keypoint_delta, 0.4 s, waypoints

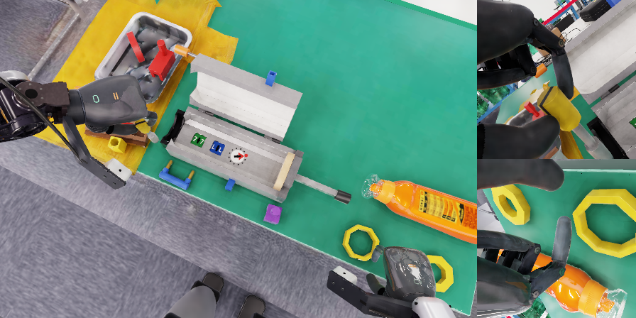R 298 708 -44, 0 100 0, 28 0 96, 26, tips 44 124 98, 50 124 145, 32 95 72, 10 104 72, -13 111 70. L -198 584 237, 14 98 15, -92 18 -36, 16, tips 38 -126 84, 44 -128 147, 18 -97 70, -3 -104 71, -18 -108 68. Camera 759, 0 96 28, 100 0 0

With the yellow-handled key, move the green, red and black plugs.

R500500500501500504498500495t500500501i500501500 L396497508500500499489502503t500500500i500501500r500500500
